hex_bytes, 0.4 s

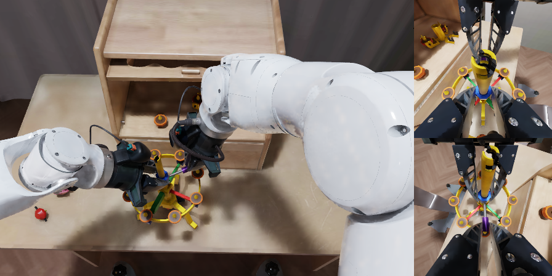R -42 655 323, -35 93 -11, -35 -2 94, 12. L -104 663 299, 61 76 22, 36 -1 -93, 27. Camera 861, 0 85 52, 100 0 0

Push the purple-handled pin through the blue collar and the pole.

7CF7FE7F67F784D7E8FFF7FC7FF802800800800FFF
